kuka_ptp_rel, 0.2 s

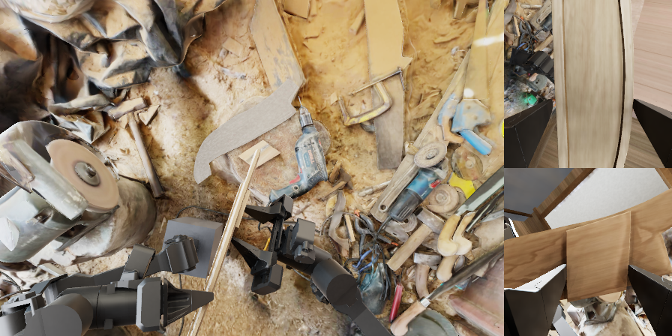R joints 51 32 16 35 -21 43, 119 49 351, 28 91 31, 83 -7 -56, 61. L joints -63 23 77 -70 15 -100, 3 87 413, 19 -94 -27, 30 -21 93, 86. Camera 161 37 903, 12 2 -99, 18 -98 0

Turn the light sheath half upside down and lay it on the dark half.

R: PTP_REL {A1 -0.09, A2 -0.09, A3 0.00, A4 -0.01, A5 -0.07, A6 0.43}
R: GRIP(46.3)
L: PTP_REL {A1 1.91, A2 -0.01, A3 0.01, A4 -0.20, A5 1.50, A6 0.50}
L: GRIP(62.2)
